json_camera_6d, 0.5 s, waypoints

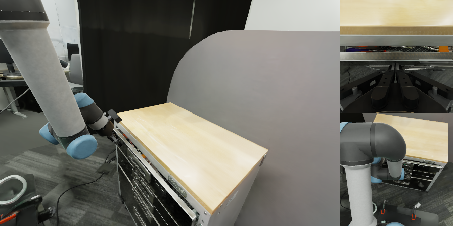R -255 153 718, 29 69 66, 65 36 -67, 1. Camera 383, 9 -91 -40
{"arm": {"position": [-0.255, 0.153, 0.718], "rotation": [0.704, -0.623, 0.340, 0.646, 0.364, -0.671], "gripper": 0.001}}

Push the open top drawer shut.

{"arm": {"position": [-0.239, 0.149, 0.731], "rotation": [0.705, -0.624, 0.337, 0.645, 0.365, -0.671], "gripper": 0.000}}
